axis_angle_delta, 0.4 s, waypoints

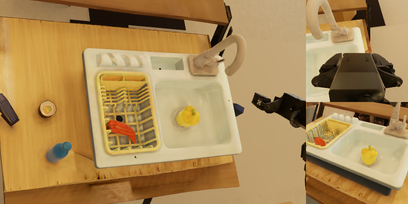R 327 -130 235, 61 -7 -79, -11 -99 0, 55. Camera 130 503 829, 26 -48 -83, -12 -87 47

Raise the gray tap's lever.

position: -0.1 -0.1 0.1; rotation: -0.07 -0.71 0.70 0.5; gripper: 5.6
